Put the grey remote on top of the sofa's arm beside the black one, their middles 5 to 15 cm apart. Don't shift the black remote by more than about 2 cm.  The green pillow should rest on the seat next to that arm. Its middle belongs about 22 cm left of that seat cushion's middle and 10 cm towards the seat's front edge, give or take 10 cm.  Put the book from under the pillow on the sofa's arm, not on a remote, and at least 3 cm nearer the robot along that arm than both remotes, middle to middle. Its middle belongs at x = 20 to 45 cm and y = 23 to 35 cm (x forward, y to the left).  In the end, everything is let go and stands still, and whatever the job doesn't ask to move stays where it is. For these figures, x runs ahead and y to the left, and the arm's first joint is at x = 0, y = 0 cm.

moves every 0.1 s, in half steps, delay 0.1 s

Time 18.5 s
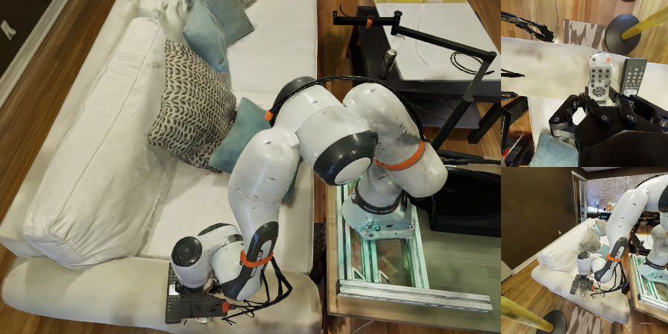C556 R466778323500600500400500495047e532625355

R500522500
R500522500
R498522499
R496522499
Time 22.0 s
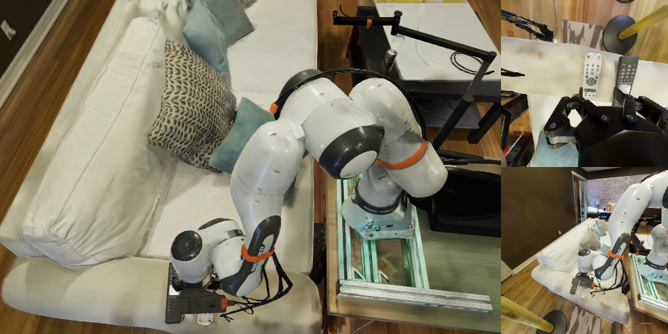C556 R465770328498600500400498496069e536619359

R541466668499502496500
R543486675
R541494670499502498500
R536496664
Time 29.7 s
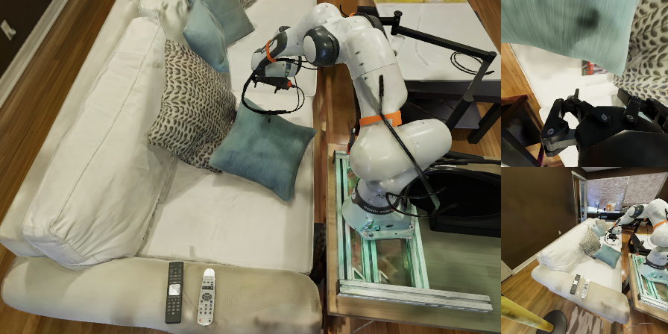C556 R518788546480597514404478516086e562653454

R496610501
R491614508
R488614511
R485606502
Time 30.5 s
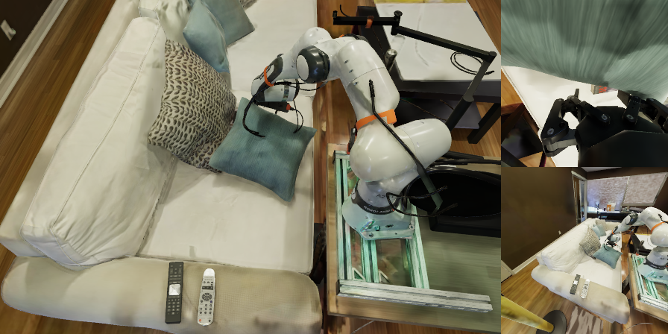C556 R519814538482598512403480516086e560668456

R476514416492498500500
R481506407492498500500
R485500400490498499500
R485498392488500497500
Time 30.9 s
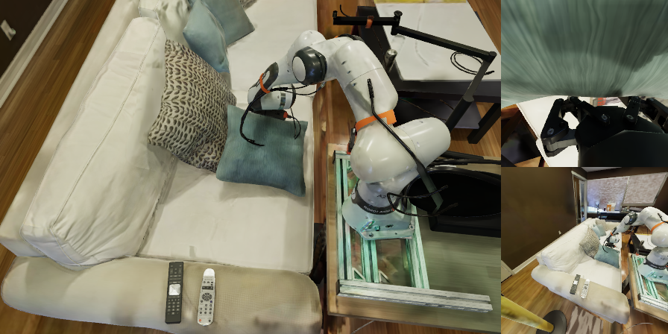C556 R516816528483598510403482515086e556666454

R486498388488500497500
R485500385491500495500
R487500386493500496500
R487502386493500496500
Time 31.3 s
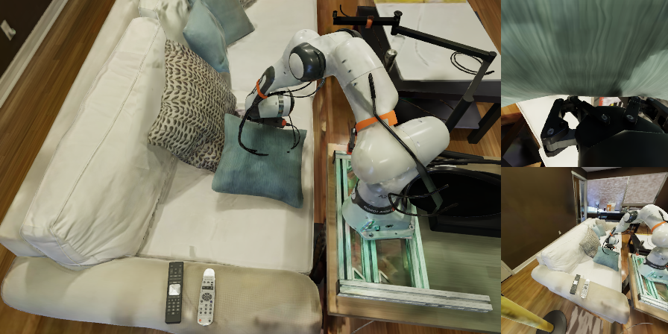C556 R514816513485599506402485515086e553661452

R487504386493502496500
R486504388493502496500
R486504390493500494500
R484504389493500494500
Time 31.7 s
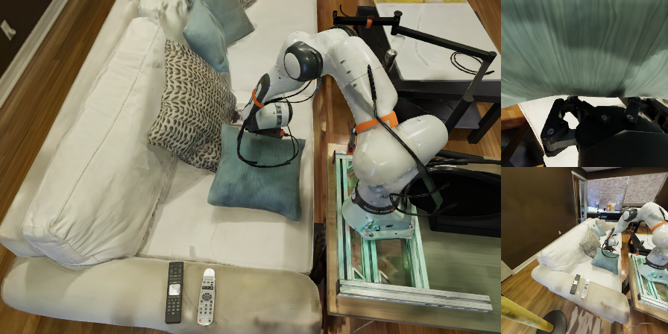C556 R513817499488599504402488516086e548657448

R483504391493500494500
R485506392495500495500
R485506394497500495500
R486506396497500495500
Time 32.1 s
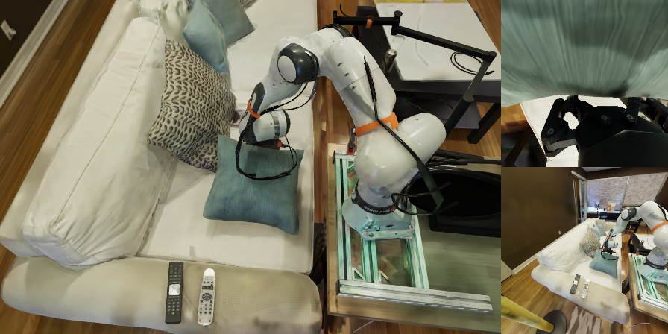C556 R511818484492600502402491516086e543655443

R484506398497500495500
R484506410495500495500
R485504423
R488504449
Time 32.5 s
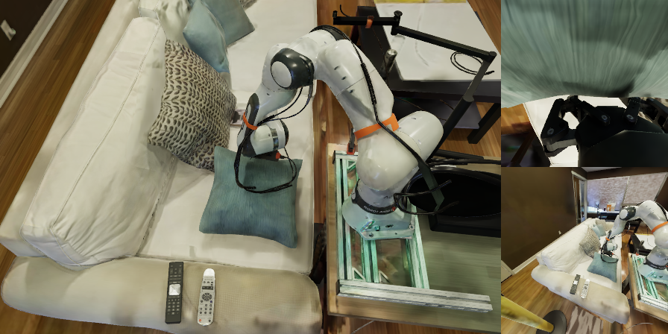C556 R510818471495600502401494516086e538653439

R492502471
R492502485
R490502491
R488502492
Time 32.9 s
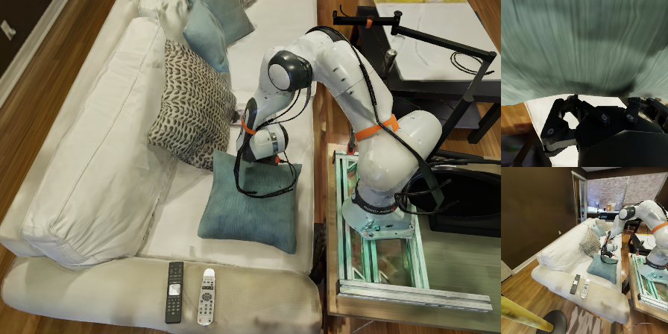C556 R510818469496600502401495516086e536653437

R488502492
R488502492
R488502492
R490502493
R491502495
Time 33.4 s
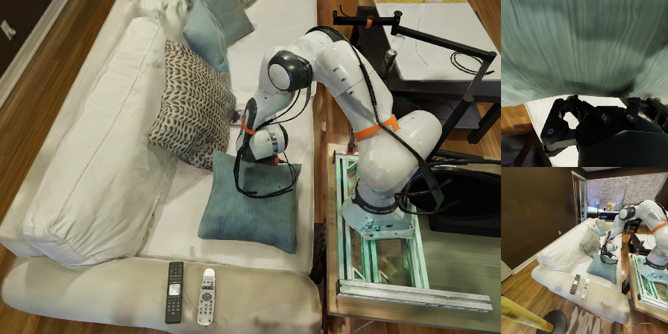C556 R509818468495600501401495516086e536653437

R494502498
hold
hold
hold
hold
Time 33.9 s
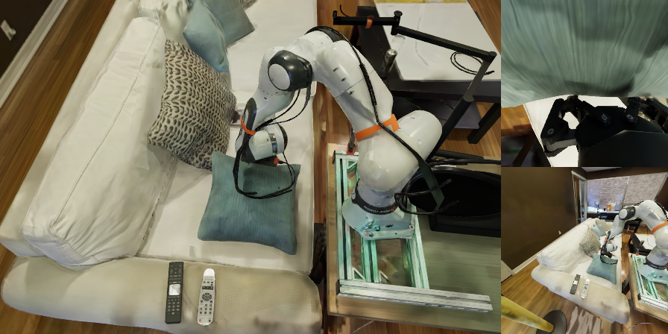C556 R509818467495600501401495516086e536653437

hold
hold
hold
hold
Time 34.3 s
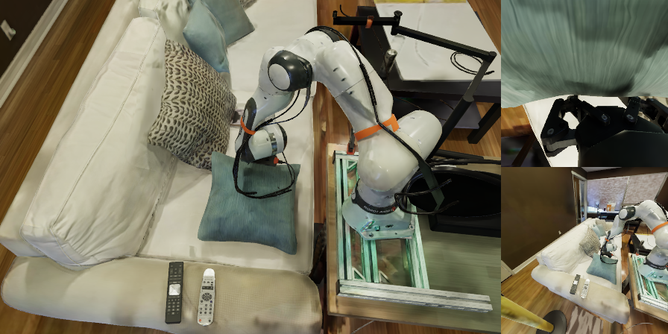C556 R508818467495600500401495516086e536653437

hold
hold
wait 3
R501498517502494499460
R501494532505486497460
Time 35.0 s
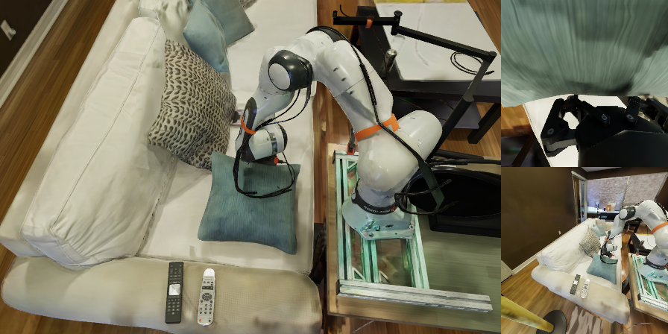C556 R508818468495600501401495515084e536653437

R501486561509472492460
R502478582510460488460
R495476598513448485469
R487476604515438484479
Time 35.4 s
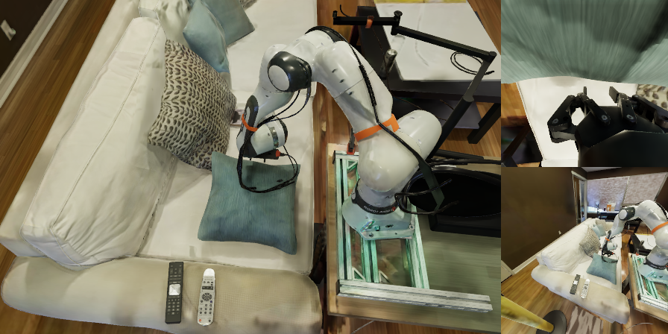C556 R509817478498600503400498500043e536653437

R482480593518432482489
R482490578518430480500
R481502567521428479500
R480510561521426479500
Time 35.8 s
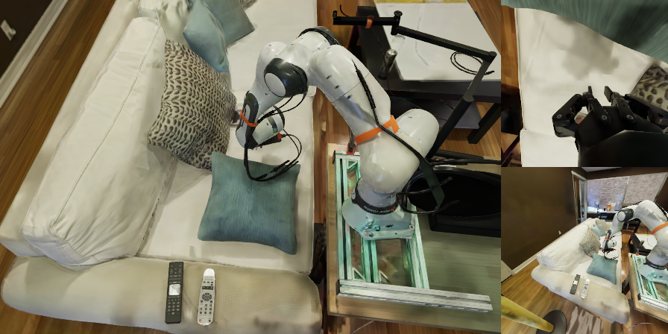C556 R508813491504599512405508469032e533654434

R478516562521426479500
R475516566521426479500
R474514569522426481500
R471514573522426481500
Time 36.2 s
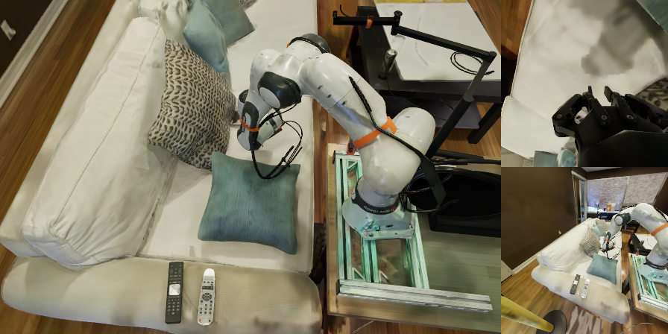C556 R506814500509597522423521440032e529659431

R469512572522426481500
R467512572524426482500
R463512571523424484500
R462512568523424484500
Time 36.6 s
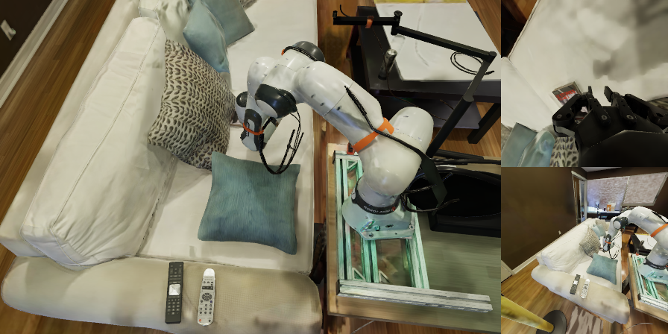C556 R505815510509594534450533420032e527665430

R462512566521424483500
R462512568522424481500
R461510564521428483500
R458510559521430485500
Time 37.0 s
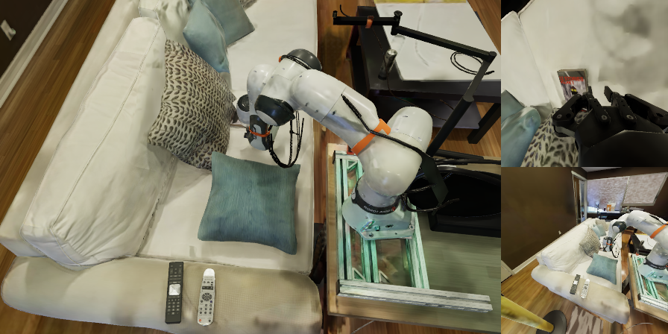C556 R503816519504590544483544412032e526672430

R462508539515450490500
R465508521510466495500
R467504507506478500500
R468500501504484501500
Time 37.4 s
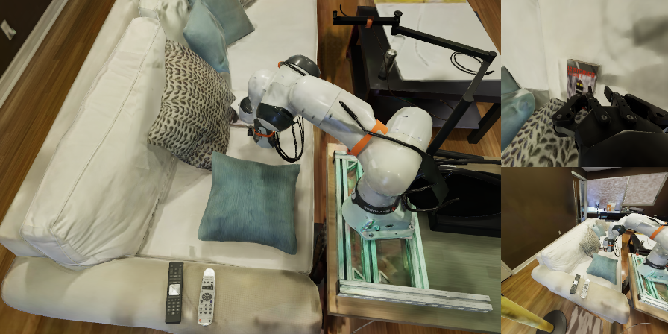C556 R502818524501588548500548412032e527677431

R473498501503488503500
R475496499503490503500
R482498499503492503500
R488500497502494501500
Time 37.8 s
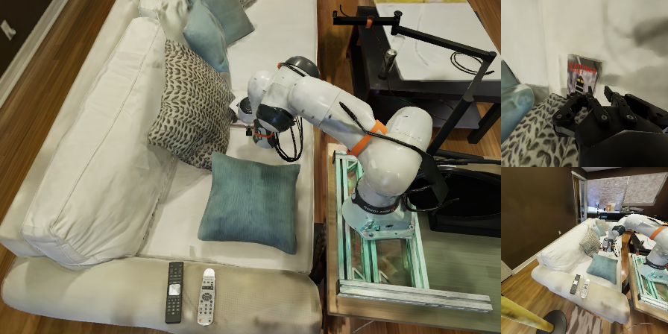C556 R499817524498587549503549413032e527678431

R494502498
hold
hold
hold
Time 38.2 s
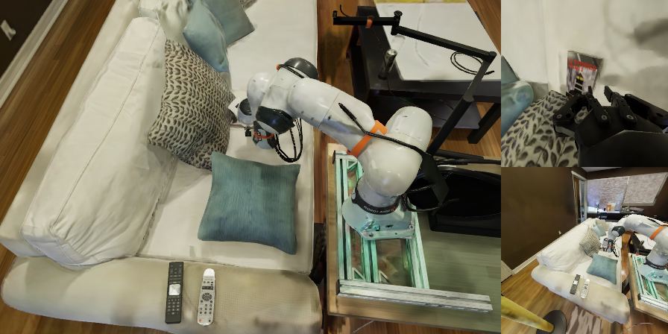C556 R498818524497587549505550413032e526679430

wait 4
R499502504500506500500
R497504510500510500500
R497508512500512500500
R496510513500514500500
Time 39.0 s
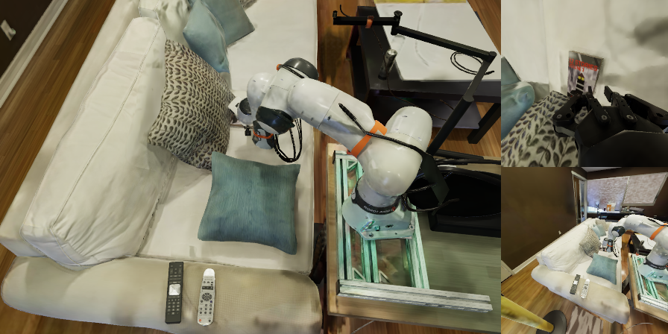C556 R498817525498587550503550414032e526679430

R496514513498516499500
R496514513498516499500
R494516513498518499500
R494516513498520499500
